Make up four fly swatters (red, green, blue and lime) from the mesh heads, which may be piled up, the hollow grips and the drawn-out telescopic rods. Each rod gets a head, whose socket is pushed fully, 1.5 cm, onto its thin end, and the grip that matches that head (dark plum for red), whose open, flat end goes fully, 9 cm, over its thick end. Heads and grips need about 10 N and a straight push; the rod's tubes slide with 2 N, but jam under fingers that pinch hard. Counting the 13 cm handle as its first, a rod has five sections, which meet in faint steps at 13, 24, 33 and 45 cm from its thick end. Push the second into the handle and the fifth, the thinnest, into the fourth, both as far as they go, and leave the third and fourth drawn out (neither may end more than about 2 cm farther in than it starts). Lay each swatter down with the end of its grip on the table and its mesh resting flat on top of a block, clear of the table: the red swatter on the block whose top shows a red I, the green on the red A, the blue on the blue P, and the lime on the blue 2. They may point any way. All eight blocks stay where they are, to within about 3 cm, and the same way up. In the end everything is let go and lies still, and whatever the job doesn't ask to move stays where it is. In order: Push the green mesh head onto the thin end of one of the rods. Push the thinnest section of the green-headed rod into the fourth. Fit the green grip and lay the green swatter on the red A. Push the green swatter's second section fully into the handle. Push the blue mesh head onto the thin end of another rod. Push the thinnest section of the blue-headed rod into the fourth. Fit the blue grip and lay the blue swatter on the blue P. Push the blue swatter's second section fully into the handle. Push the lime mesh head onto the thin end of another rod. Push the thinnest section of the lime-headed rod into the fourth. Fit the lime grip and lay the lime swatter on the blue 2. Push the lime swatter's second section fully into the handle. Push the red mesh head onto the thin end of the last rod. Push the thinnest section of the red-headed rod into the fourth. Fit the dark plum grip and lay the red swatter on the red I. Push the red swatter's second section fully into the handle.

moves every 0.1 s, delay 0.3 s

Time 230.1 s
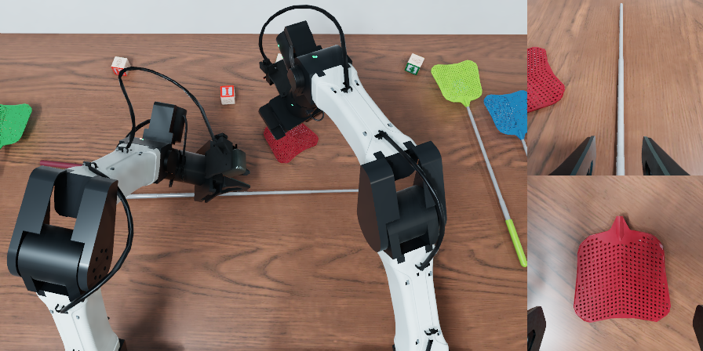C566 R505705370481595523583503555091 L485709338585553501501500400030

R496503509502500497500
R497503510502500497500
R497503509
R498503508
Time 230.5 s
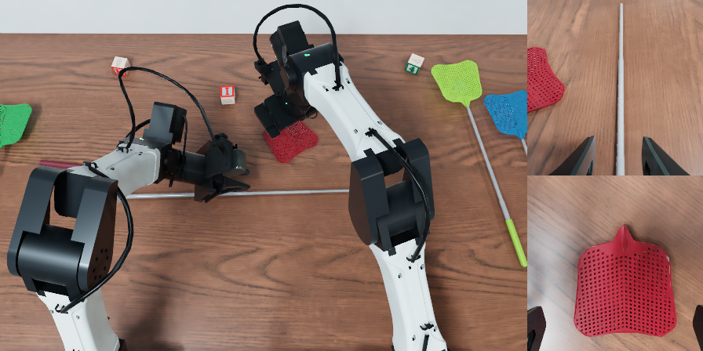C566 R503707371482596521583503555091 L485709338585553501501500400030

R500501507
R501499506
R502497506
R502497506
